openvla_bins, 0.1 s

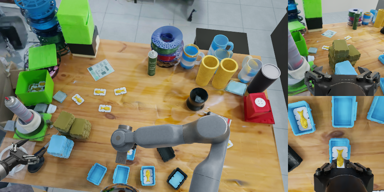R -80 264 1172, 2 29 96, -99 -16 6, 20. L -486 221 1022, 37 -33 87, 89 40 -23, 103. Camera 1233, 2 -48 -88

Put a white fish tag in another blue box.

128 131 132 128 128 128 0 128 128 128 128 128 128 255
